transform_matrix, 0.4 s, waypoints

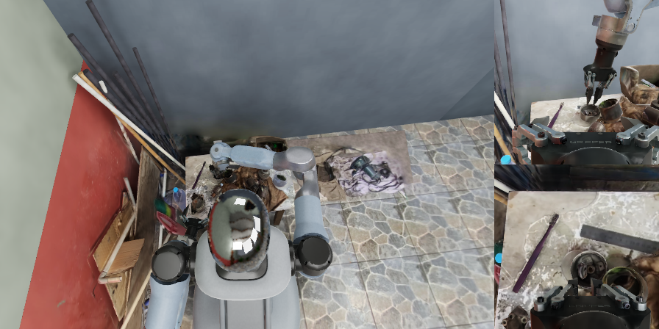R 502 142 68, 13 17 -98, 19 -97 -14, 19. L 292 206 160, 95 -15 -28, -15 -99 2, 103. Camera -121 -19 1339, 47 0 -88, -1 -100 -1
right matrix: 0.973 0.185 0.135 0.502 0.162 -0.973 0.166 0.142 0.162 -0.140 -0.977 0.068; gripper: 0.019
left matrix: 0.279 -0.147 0.949 0.292 -0.023 -0.989 -0.146 0.206 0.960 0.019 -0.280 0.160; gripper: 0.103

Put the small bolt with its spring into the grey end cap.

right matrix: 0.959 0.256 0.122 0.489 0.241 -0.962 0.126 0.069 0.150 -0.091 -0.985 0.115; gripper: 0.018
